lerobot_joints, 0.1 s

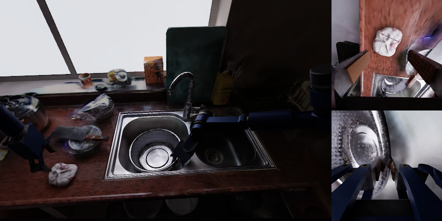R joints -21 82 -57 79 44 99, 448 -50 -101, 16 23 -96, -54 -79 -28, 18. L joints 12 -4 -121 84 -65 35, 330 446 117, 5 0 -100, 96 27 5, 74. Torso joints 89. Base. Camera 17 -2 674, 73 0 -68, 0 -100 -1
{"right_j1.pos": -21.3, "right_j2.pos": 82.3, "right_j3.pos": -57.0, "right_j4.pos": 78.7, "right_j5.pos": 44.4, "right_j6.pos": 98.7, "right_grip.pos": 24, "left_j1.pos": 12.5, "left_j2.pos": -3.8, "left_j3.pos": -121.0, "left_j4.pos": 84.1, "left_j5.pos": -65.3, "left_j6.pos": 35.1, "left_grip.pos": 98, "t1.pos": 89.1, "forward.pos": 0.0, "left.pos": 0.0, "turn_left.pos": 0.0}

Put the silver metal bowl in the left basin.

{"right_j1.pos": -21.3, "right_j2.pos": 83.4, "right_j3.pos": -55.3, "right_j4.pos": 79.4, "right_j5.pos": 45.1, "right_j6.pos": 97.6, "right_grip.pos": 0, "left_j1.pos": 12.5, "left_j2.pos": -3.8, "left_j3.pos": -121.0, "left_j4.pos": 84.1, "left_j5.pos": -65.3, "left_j6.pos": 35.1, "left_grip.pos": 100, "t1.pos": 89.1, "forward.pos": 0.0, "left.pos": 0.0, "turn_left.pos": 0.0}
